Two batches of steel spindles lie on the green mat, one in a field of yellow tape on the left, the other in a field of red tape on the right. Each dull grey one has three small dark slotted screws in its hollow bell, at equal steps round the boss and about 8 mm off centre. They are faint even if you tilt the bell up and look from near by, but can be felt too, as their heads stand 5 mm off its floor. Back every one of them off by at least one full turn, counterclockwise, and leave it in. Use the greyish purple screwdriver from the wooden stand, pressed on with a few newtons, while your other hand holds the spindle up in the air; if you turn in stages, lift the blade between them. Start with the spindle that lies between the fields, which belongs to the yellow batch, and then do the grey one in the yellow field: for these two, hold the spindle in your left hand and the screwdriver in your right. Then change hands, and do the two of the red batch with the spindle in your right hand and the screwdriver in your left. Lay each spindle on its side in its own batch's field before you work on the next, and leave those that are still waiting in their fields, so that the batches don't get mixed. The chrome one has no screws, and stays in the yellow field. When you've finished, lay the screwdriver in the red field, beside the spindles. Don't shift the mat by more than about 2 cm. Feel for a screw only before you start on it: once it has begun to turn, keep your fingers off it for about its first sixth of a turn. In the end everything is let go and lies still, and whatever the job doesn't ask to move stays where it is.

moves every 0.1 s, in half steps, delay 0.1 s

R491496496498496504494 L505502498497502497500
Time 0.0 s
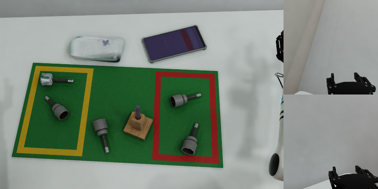C565 R599658368525501597596513475062e573615256 L404638336479471594596477514062e425614234

R480494491496494509494 L511504496492506492500
R468490473493488521479 L518512488485512485489
R455488464490484528482 L521518483480514480489
R452484461487482529480 L526520481477516479489
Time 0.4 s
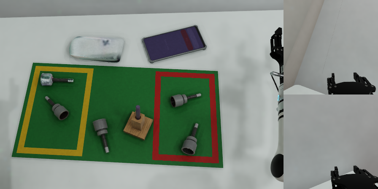C565 R589653366515506599596525484042e579616243 L410639336485481597594467508053e419612225

R452488461484482530489 L526518481475518478494
R450488465482482529493 L526518481474518480500
R447488466481482529500 L524518480474518480500
R447486466480480526500e517488457 L528518482471518481500
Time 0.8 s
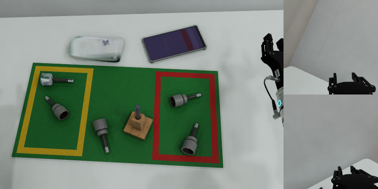C565 R577650360498519598590543493031e583616229 L417642333497500600588453503048e409606213

R447488467480480526500e507494464 L527518484470518484500
R444488468478480525500 L529518484469518486500
R438488468474480524500 L527516484469518486500
R431490467473478521500 L529516484468518488500
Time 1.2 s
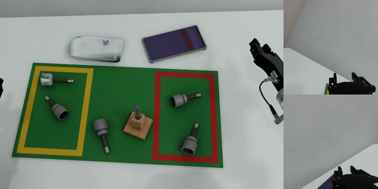C565 R566647354480533592582558498031e584615224 L424646330511520597582443503048e401598208

R431492467471478516500e518494513 L529516484467518490500
R435490469471478511500e536488527 L533516484467518492500
R441488471472478505500 L533516484464518493500
R441490471471478502500 L539518480462516492500
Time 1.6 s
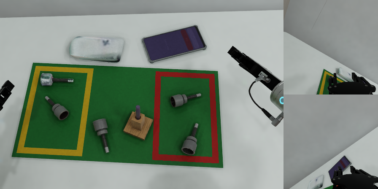C565 R552646347462548579574567495031e586614229 L429647329524541588580440506048e398595208

R438490472470478500500 L546526477462516496500
R437490474469480497500 L543522482464518502500
R437490474468480492500 L538510488466518502500
R439490475470482489500 L533508491466516507500
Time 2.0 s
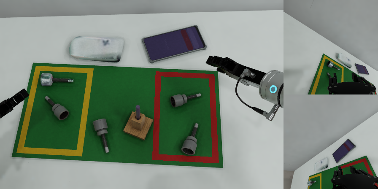C565 R539645340452565559575565488031e591611243 L437652324534562571579440515048e399597214

R439492475471484487500 L530508492465516509500
R437494474471484482500 L530506492466516511500
R437494474470486480500 L530506492466514511500
R438494477473488477500 L530506492467512514500
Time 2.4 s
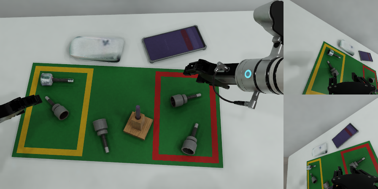C565 R526645333455581537582554481031e588604264 L443655321535580549584450522048e394592232

R438496477474490475500 L529506493468510517500
R437496479475492473500 L531504494468510518500
R434496477475492472500 L531504494468510518500
R438498477480494471500 L532500497471510520500
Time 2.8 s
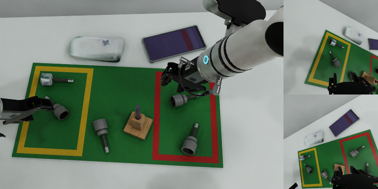C565 R515646328470594516591533475031e574594282 L448657319526593526590467528048e397586252

R445498480484496471500 L531502494475508517500
R460498487490498478500 L527498499484506512500
R465498489492498483500 L521500498486504511500
R474502489494500484500 L518502495487504510500
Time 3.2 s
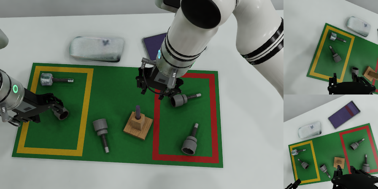C565 R507646324485599507595516474031e558585290 L452658318516598512594481529048e405582266

R476500489496500485500 L518502495488504508500
R482500492495500487500e461468509 L513502495490502507500
R485502495496500489500e466470507 L512502497490502507500
R483498494498498495500 L510502498493502506500
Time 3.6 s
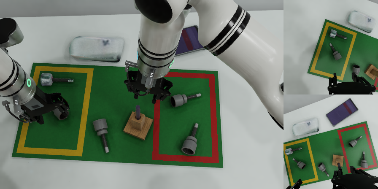C565 R503646323495600503596506473031e550580292 L454659317511599504595488529048e411580272

R485500493496498494500 L510500498494502504500
R485502489494500493500 L509502495494502504500
R482500487494500493500 L509502495493502506500
R484500491 L508500497494502504500
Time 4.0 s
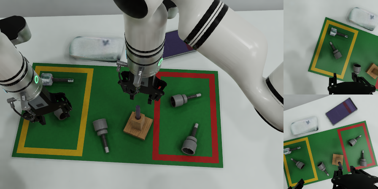C565 R501647322500600501596501472031e545577292 L455659316508600500596493529048e415579275

R490500493 L505500498
R495502496
R498502495
R498500495
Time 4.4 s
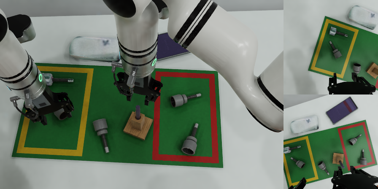C565 R500646321500600501596500473031e542575292 L455659316507600499596493528048e416578277

R497500497
hold
hold
hold
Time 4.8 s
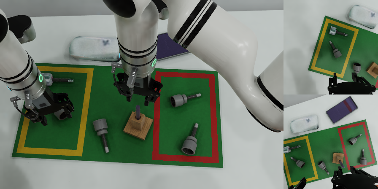C565 R500647321500600500596500473031e542576292 L456659316507600498596493528048e417578277

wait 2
R500518496
R501534494
R502548495500500500495
R504546502501502498495
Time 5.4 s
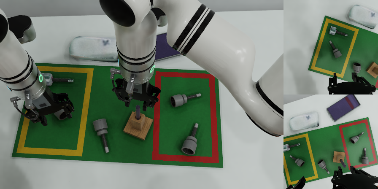C565 R499652319499600499596501474029e543578291 L456659316507600498596493528048e417578277

R505542502
R506526505
R506522505
R506520507
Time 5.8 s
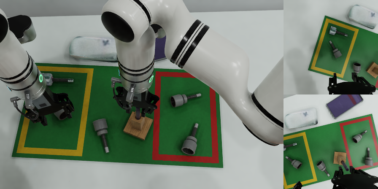C565 R499658319499600499596501473026e543581290 L456659316507600498596493528048e417578277

R506520505e509500504
R506518505e509496504
R503512503
R503508503
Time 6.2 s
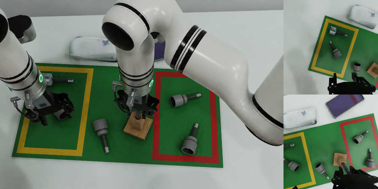C565 R500662320500600500596500473026e543581290 L456659316507600498596493528048e417578277

R504512502
R504514502
R504510502500500500474
R504504502503500499474
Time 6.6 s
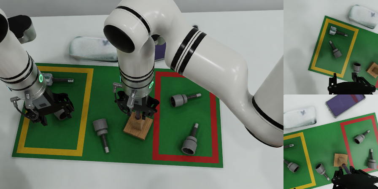C565 R500663320500600499596500473015e543582290 L456659316507600498596493528048e417578277

R503502503503500499486
R505502504501500498491
R505502504501502498491
R505502502500502500491
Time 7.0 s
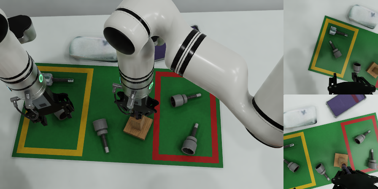C565 R499663320500600500596500473010e543582290 L456659316507600498596493528048e417578277

R505502502
R505502502
R505502502
R505502502
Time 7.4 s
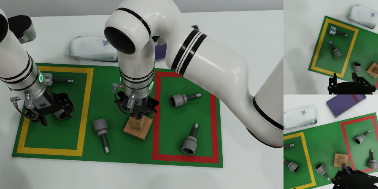C565 R499663319499600500596501473010e543582290 L456659316507600498596493528048e417578277

R505502502
R505502502
R505502502
R505502502
R505490502
R505476502
R502456505
R499442506
R500436504
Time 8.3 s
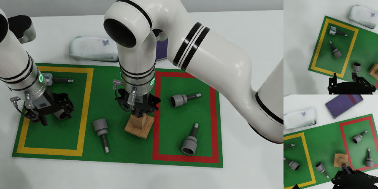C565 R500657319500600499596500473010e544579291 L456659316507600498596493528048e417578277

R502436505
R515434507503504499491
R529432509503508499491
R554456511500514500491 L514504504
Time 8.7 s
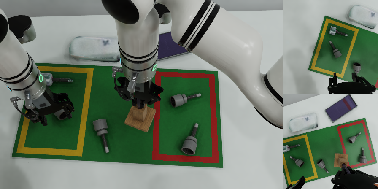C565 R502644319500600500596500471010e547575293 L456659316507600498596493528048e417578277

R570480514500520500491e565494511 L526508505
R577494510500522500491e571500508 L532508508
R571494512500518500491 L545512511
R565496511500516500491 L553516513
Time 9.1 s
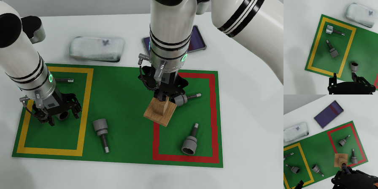C565 R515641321500600500591500459010e557574295 L461661317507600498596494529048e422579279

R556496507500516500491 L556514512
R543496506500512500491 L544512509503502499500
R535496505500510500491 L535510509
R529496504500508500491e530488500 L525508507
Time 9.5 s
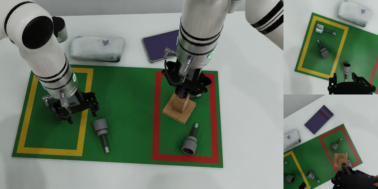C565 R524641322500600500588500452010e565574295 L470664319508600498596493527048e428580281

R524498504500506500491e528484501 L519506506
R521496507502506501491 L515504505
R520496505502506501491 L514504504
R519498502500506500491 L513504506
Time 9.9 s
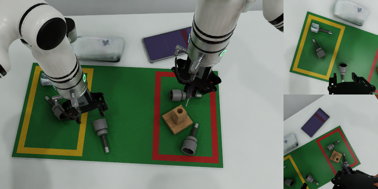C565 R528640323500600500586500449010e569573294 L473665319508600498596493527048e432580282

R519498502 L513504506
R516498503500506500491 L513502506
R512498503 L507502503
R506500501e508490501 L503500503
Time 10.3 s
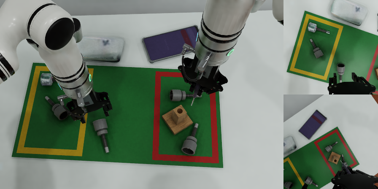C565 R530640323500600500584500446010e571573294 L475665319508600498596493527048e434580282

Re505490502
R503498503
R500496504
R501498503
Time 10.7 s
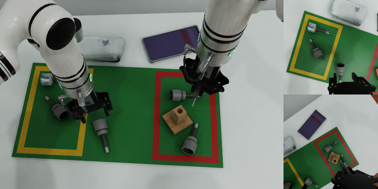C565 R530640323500600500584500446010e572570294 L475665320508600499596493527048e434580282

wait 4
Re511472505
Re519444506
R500494504e517426506
R500494504e512422503
R498494504
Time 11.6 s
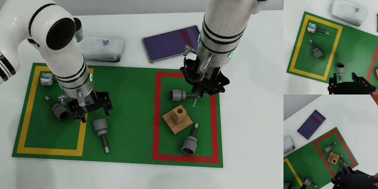C565 R531641322501600500585499447010e574563295 L475665320508600499596493527048e434580282

R495494506
R500500500
hold
hold
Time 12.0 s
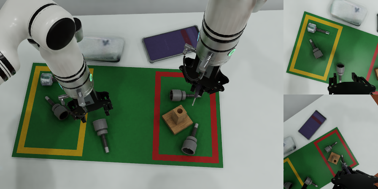C565 R530640323500600500584500446010e575559295 L475665320508600499596493527048e434580282

hold
hold
hold
hold
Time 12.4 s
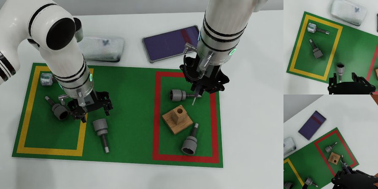C565 R530640323500600500584500446010e575557295 L475665320508600499596493527048e434580282

hold
hold
R519500497 L506500501501506498500
R537498495 L513500499503512499500
R561496492 L522498499503518497500
